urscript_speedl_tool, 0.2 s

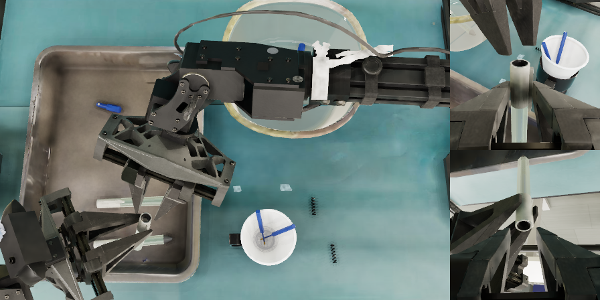R -92 598 90, -31 83 -47, 93 16 -34, 21. L -109 635 69, 85 33 40, 46 -11 -88, 17. Camera 812, 0 97 26, 100 0 0

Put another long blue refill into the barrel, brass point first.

speedl(in_tool([0.007, 0.002, -0.058, -0.03, 0.06, -0.07]), a=5) # right
rq_move(172) # right
speedl(in_tool([0.000, 0.000, 0.000, 0.00, 0.00, 0.00]), a=5) # left
rq_move(255) # left
